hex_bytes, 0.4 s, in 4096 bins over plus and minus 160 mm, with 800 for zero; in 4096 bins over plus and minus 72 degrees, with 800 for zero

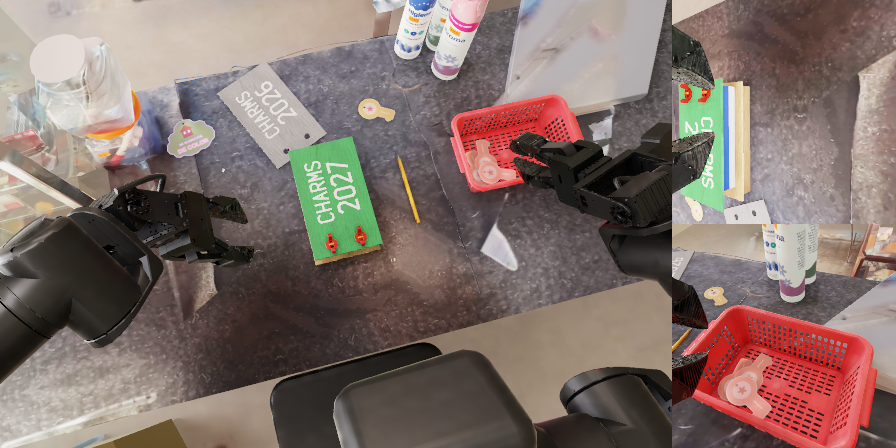R 301 787 331, -35 77 54, 42 64 -64, 24. L -137 766 188, 46 88 14, -25 -2 97, 41. Camera 931, 0 97 26, 100 0 0

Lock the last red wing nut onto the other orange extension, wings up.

done
